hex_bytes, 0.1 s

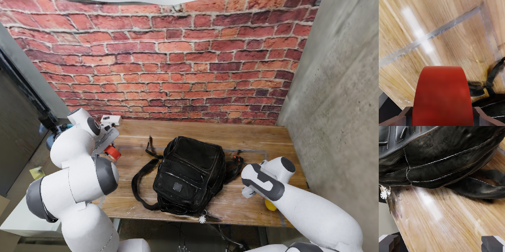R 315 932 394, -30 95 12, 61 10 79, 78. L -430 897 567, 33 93 -15, 52 -5 86, 40. Camera 1146, 1 77 64, 100 -1 0

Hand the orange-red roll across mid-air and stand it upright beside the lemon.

8667D97E981D82B7BF01376C81A84D7DE7BD7D58D8
